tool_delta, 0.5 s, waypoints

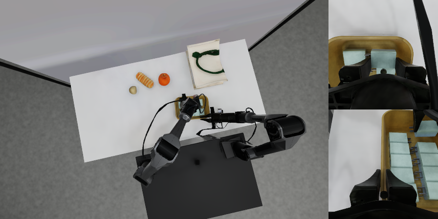R 258 831 -8, -79 61 -3, -9 -5 99, 8. L 121 830 83, -6 99 11, -10 -11 99, 47. Camera 895, -1 100 6, 100 1 0

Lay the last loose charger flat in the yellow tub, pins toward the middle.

R500498500501500501494 L503504506500500500494
